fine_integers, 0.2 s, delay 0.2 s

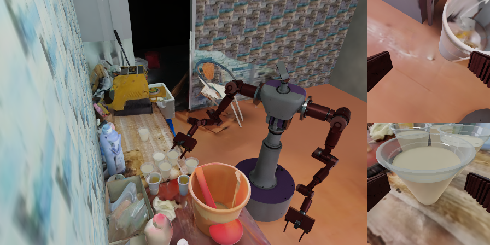R 677 -468 72, 90 1 -43, 1 -100 0, 91. L 522 394 -263, 59 -1 -81, -1 -100 1, 92. Base. Head -55 40. Camera 1663 390 1240, -65 -51 -56, -62 78 0
67679,-46765,7186,-26471,-48,-16803,9127,52250,39352,-26323,29785,-134,9623,9200,0,0,0,-9635,6995

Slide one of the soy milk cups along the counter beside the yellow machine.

70874,-46677,5134,-26378,20,-16887,8618,52248,39360,-26320,29792,-129,9617,9200,0,0,6,-9626,6992
